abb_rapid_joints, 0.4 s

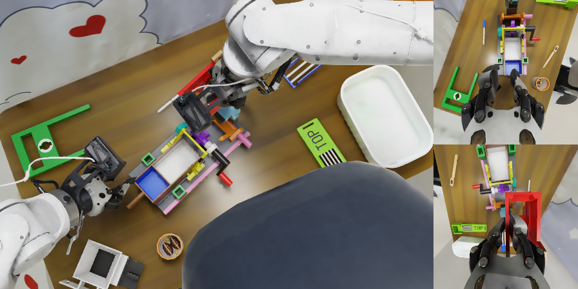R joints 28 -54 -26 -98 -7 -41 51, 417 -87 249, 1 29 -96, 97 22 8, 7. L joints 7 -18 10 -117 25 -23 -22, 364 148 198, 23 -67 -71, -94 -33 0, 22. Camera 179 25 1030, 20 -9 -98, -42 -91 0
T_ROB_R: MoveAbsJ [27.6,-53.9,-25.7,-98.1,-7.0,-41.5,51.0], vmax, fine, tool0;
T_ROB_R: g_MoveTo 7.4;
T_ROB_L: MoveAbsJ [7.2,-17.7,9.6,-116.8,24.6,-22.6,-22.0], vmax, fine, tool0;
T_ROB_L: g_MoveTo 21.8;

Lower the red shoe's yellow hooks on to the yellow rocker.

T_ROB_R: MoveAbsJ [29.1,-60.7,-26.3,-100.5,-2.9,-38.1,55.7], vmax, fine, tool0;
T_ROB_R: g_MoveTo 0.0;
T_ROB_L: g_MoveTo 22.5;
